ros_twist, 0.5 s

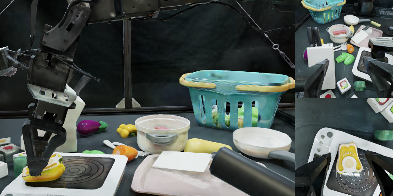R -50 156 67, -4 34 -94, 99 15 1, 58. L 82 225 180, 17 -94 -28, -98 -20 8, 58. Camera -494 49 247, 97 -11 -21, -12 -99 0

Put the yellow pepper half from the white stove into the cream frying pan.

right_twist: {linear: {x: 0.000, y: 0.001, z: -0.015}, angular: {x: 0.00, y: 0.00, z: 0.00}}
right_gripper: {position: 0.058}
left_twist: {linear: {x: 0.000, y: 0.000, z: 0.000}, angular: {x: 0.00, y: 0.00, z: 0.00}}
left_gripper: {position: 0.058}
